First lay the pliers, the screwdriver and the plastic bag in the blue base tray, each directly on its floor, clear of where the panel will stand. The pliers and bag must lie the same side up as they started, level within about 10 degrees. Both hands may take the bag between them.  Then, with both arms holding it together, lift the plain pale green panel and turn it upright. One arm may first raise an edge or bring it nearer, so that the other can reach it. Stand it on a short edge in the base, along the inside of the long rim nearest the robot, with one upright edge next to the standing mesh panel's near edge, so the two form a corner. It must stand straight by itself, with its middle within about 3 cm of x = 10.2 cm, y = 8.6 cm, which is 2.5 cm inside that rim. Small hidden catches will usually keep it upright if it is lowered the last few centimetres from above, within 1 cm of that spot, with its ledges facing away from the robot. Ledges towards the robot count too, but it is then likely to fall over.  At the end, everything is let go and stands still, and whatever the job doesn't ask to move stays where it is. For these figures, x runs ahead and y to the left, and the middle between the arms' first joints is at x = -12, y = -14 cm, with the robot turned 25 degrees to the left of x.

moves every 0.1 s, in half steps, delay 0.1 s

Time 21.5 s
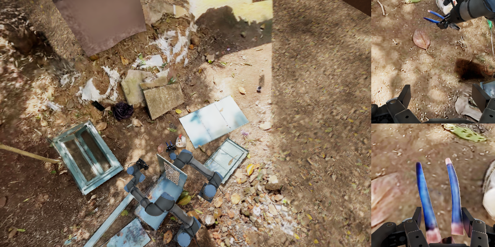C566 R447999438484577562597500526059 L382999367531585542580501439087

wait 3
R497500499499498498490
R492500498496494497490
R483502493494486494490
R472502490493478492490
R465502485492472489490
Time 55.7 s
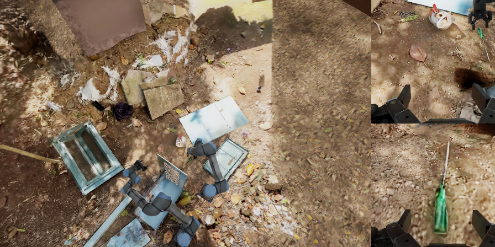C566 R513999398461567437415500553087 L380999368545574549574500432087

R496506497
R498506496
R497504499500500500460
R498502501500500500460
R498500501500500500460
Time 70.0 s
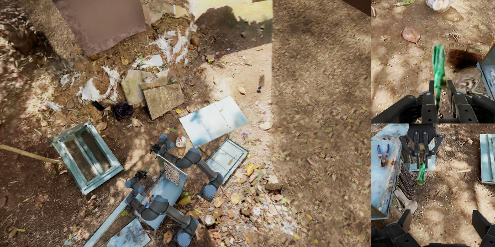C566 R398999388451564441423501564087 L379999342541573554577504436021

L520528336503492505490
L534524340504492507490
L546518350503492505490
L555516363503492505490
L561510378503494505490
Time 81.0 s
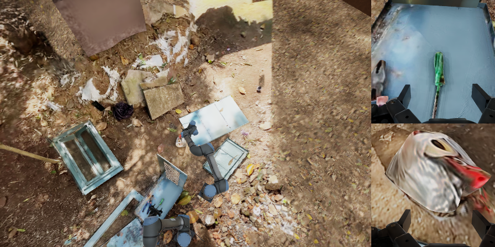C566 R496999474465589470435500576087 L419999253529575559588504453087

R475504479495500507500
R477504478495500507500
R474498482496500505500
R475498479496500505500
R474500478
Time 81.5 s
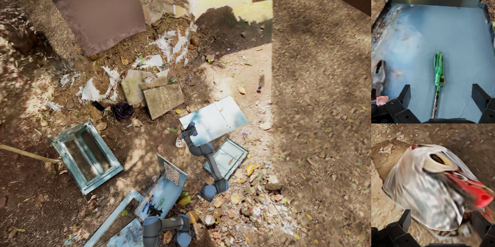C566 R490999469461585466435500576087 L419999253529575559588504453087

R474492482498500505500
R475490484
R474490482497500504500
R473492483497500504500
R473492483
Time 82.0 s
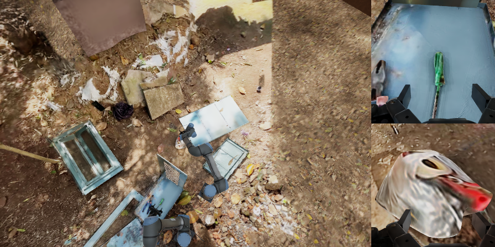C566 R485999464459584464435501576087 L419999253529575559588504453087

R474492482497500504500
R474492482
R473492483497500504500
R474492482
R474492482499502503500
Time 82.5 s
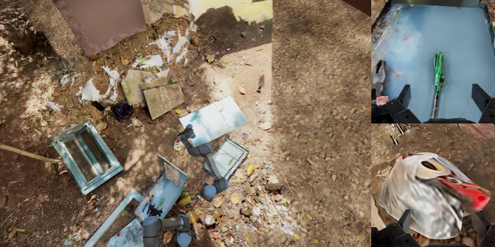C566 R479999459457582462435501576087 L419999253529575559588504453087

R474492482499502503500
R473492483
R473492483499500503500
R473492483
R473492483499500503500
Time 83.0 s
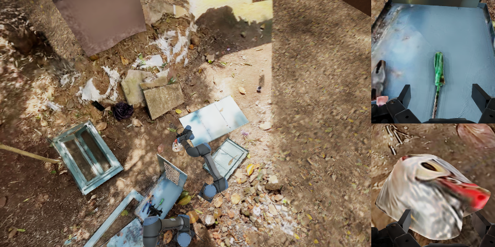C566 R473999454455580461436501577087 L419999253529575559588504453087

R473492480
R474492482499500503500
R474492482
R473492483499500503500
R472492481
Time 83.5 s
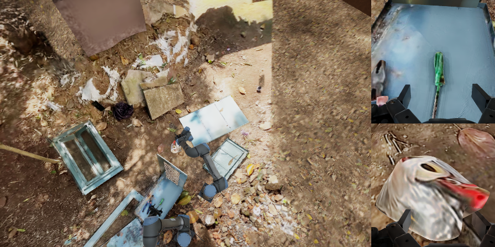C566 R468999449454579461436501577087 L419999253529575559588504453087

R473492483497500504500
R474492482
R474494482
R473496480499500503500
R473494483
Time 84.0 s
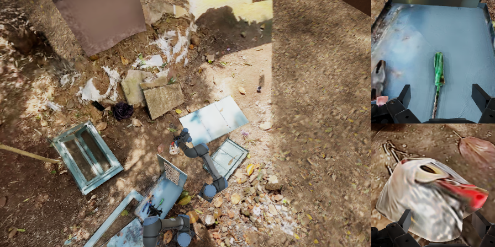C566 R462999444453578459436501577087 L419999253529575559588504453087

R474492482
R474494482
R474492482499500503500
R472492481
R473492480
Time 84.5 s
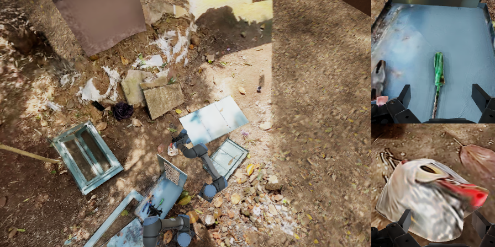C566 R456999439451577458436501577087 L419999253529575559588504453087

R472492481499500503500
R474492482
R474492482497500504500
R475496479
R473494483
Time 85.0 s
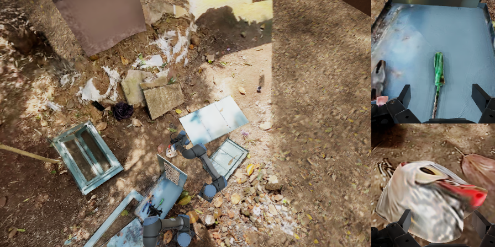C566 R451999435450575457436501576087 L419999253529575559588504453087

R473496480499500503500
R474494482
R473494480497502504500
R472494479
R470494473496500505500
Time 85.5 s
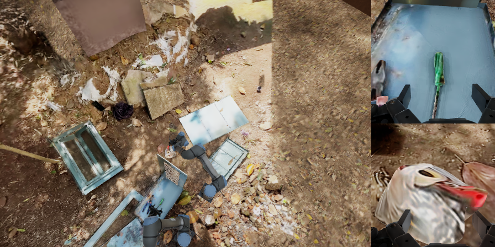C566 R447999431449574457436500577088 L419999253529575559588504453087

R465494469496498505500
R458500464
R500500500500500500500
R500500500
hold
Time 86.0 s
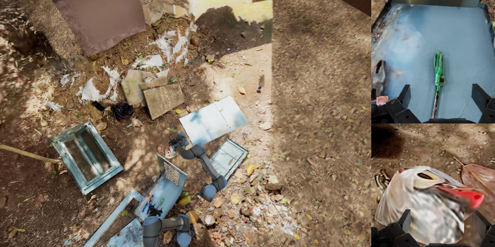C566 R447999431447573457437500578087 L419999253529575559588504453087

hold
hold
hold
R507504510500496500500
R513508520499492498500
R516510530501488497500
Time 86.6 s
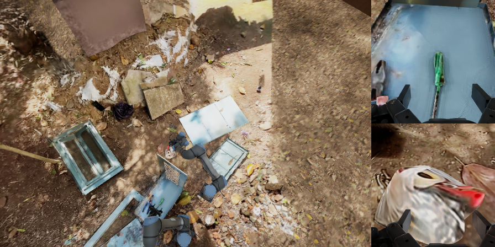C566 R448999431448573456436500577087 L419999253529575559588504453087

R516510530502488499500
R511508519502492499500
R511512517502492499500
R512514518502490499500
R513518525504488498500
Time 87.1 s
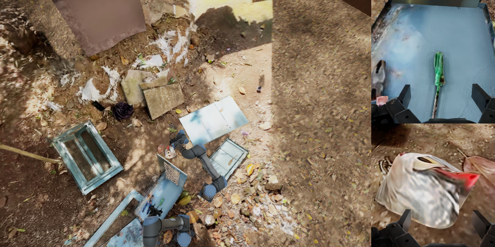C566 R451999436453574453430501571087 L419999253529575559588504453087

R512516523502490499500
R508520514503490496500
R504522507504490498500
R493516492504494498500
R482508480
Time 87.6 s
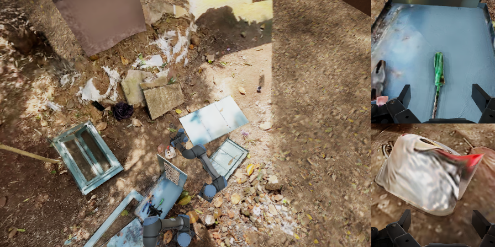C566 R453999440458576451424501566087 L419999253529575559588504453087

R477502474
R474494478
R475492479
R471492477499502503500
R500500500500500500500
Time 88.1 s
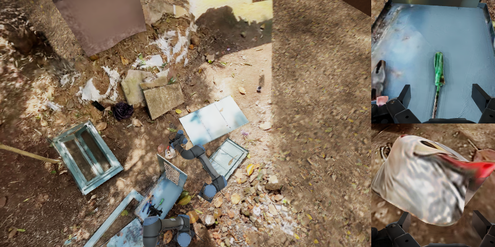C566 R451999435458577451425501566087 L419999253529575559588504453087

hold
R499500503
R493494504
R493496504
hold
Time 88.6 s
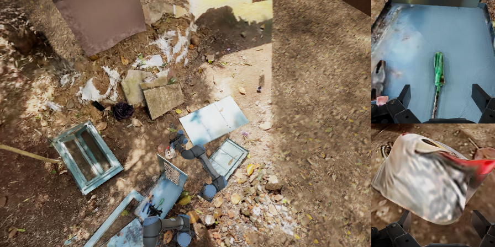C566 R452999436459577451425501566087 L419999253529575559588504453087

hold
R496498500
R496498500
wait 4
R511496503502504499500
R522490506504508498500
R533486510504510498500
R531482515504510500500
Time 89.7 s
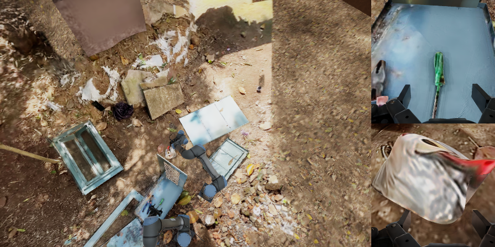C566 R454999436457578454427501568087 L419999253529575559588504453087

R522488511504508500500
R518486499504506498500
R517482489504504495500
R520478482504504495500
R519478481504504495500
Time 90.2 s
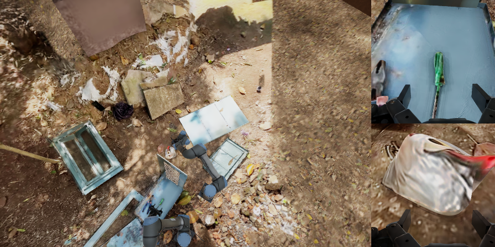C566 R458999435456579458430500572087 L419999253529575559588504453087

R517478482503506496500
R517480482504504495500
R518484479504504495500
R520486478504504495500
R519486476503504496500
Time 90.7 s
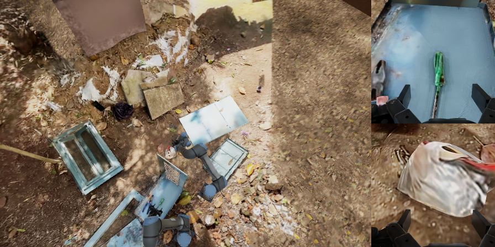C566 R462999430458582461432500574087 L419999253529575559588504453087

R518486479505504497500
R514488476505504497500
R514490476504504495500
R512492473
R515492474503502496500
